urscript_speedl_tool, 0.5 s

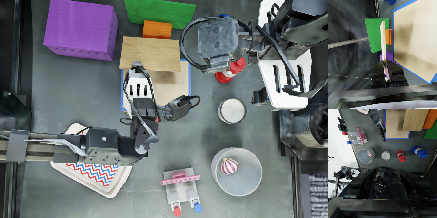R 169 381 83, 2 99 -17, 2 17 98, 61. L -49 537 152, -1 50 87, -6 86 -50, 5. Camera 700, 3 100 8, 100 -3 0

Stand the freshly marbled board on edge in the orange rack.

speedl(in_tool([-0.001, 0.001, 0.000, 0.00, 0.00, 0.00]), a=5) # right
rq_move(1) # right
speedl(in_tool([-0.002, -0.110, 0.114, -1.10, 0.08, 0.07]), a=5) # left
rq_move(255) # left
